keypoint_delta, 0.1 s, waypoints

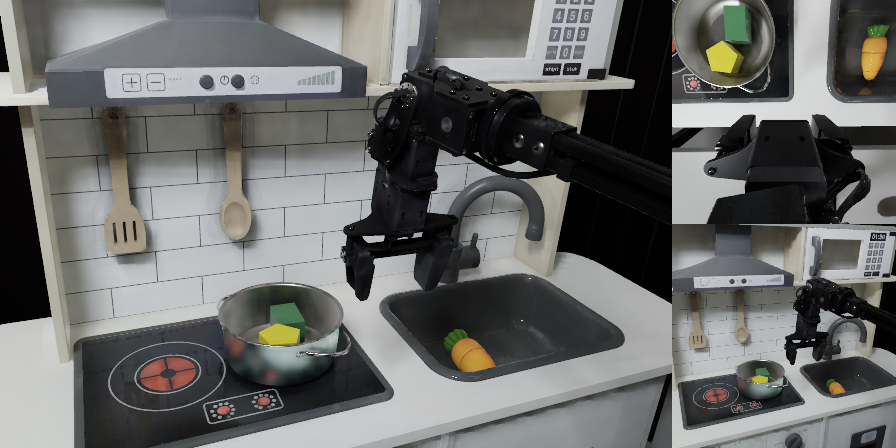R 58 229 448, -6 99 14, 93 0 36, 51. Camera 356, 2 38 93, 100 -4 0

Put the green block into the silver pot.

done
